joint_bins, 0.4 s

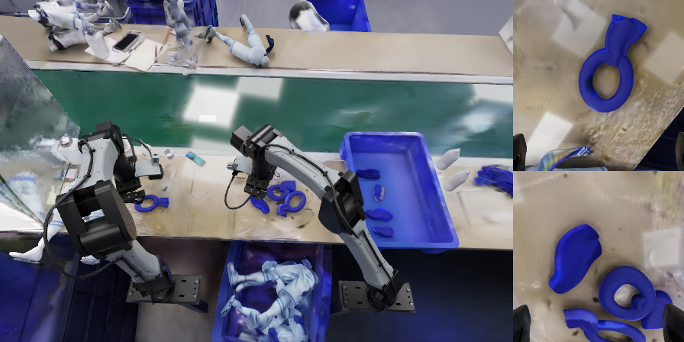R joints 48 139 133 -84 0 -23, 312 36 94, -1 -2 -100, 95 -32 0, 86. L joints 23 97 75 -67 0 89, 279 430 114, 0 1 -100, -91 -40 -1, 97. Camera -107 48 922, 50 1 -87, 3 -100 1

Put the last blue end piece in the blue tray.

128 131 132 127 128 127 220 128 128 128 128 128 128 253
